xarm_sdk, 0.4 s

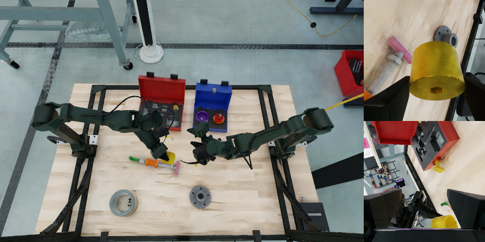R 24 -37 166, 50 73 -46, -45 -23 -86, 68. L -54 76 139, -48 -57 -67, -59 -36 72, 51. Camera -304 10 1007, 43 -1 -90, 0 -100 1
right.set_servo_cartesian([23.8, -36.8, 166.4, -118.1, 12.1, -41.0])
right.set_gripper_position(723)
left.set_servo_cartesian([-54.1, 75.9, 138.7, 132.7, -9.6, -48.7])
left.set_gripper_position(539)

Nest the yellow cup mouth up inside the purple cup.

right.set_servo_cartesian([-16.8, 10.1, 184.9, -106.0, 32.3, -37.4])
right.set_gripper_position(731)
left.set_servo_cartesian([8.7, 88.9, 175.6, 128.6, -40.5, -51.2])
left.set_gripper_position(102)
